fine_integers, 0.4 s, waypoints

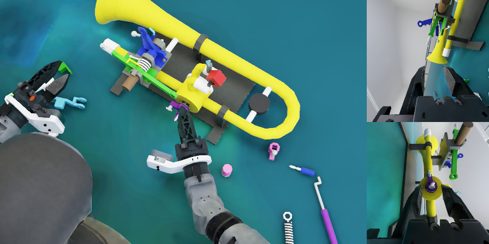R 329 -34 71, 80 59 5, -3 -3 100, 36. L 292 200 138, 96 -27 -2, -8 -20 -98, 36. Camera 6 -175 949, 33 14 -93, 40 -92 0
32889,-3376,7140,8253,16130,16974,3559,29227,20047,13753,-12641,13397,-15455,3615

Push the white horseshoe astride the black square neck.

30516,-5180,7026,8301,16079,17035,3670,33086,24412,14613,-15875,13451,-12730,4416
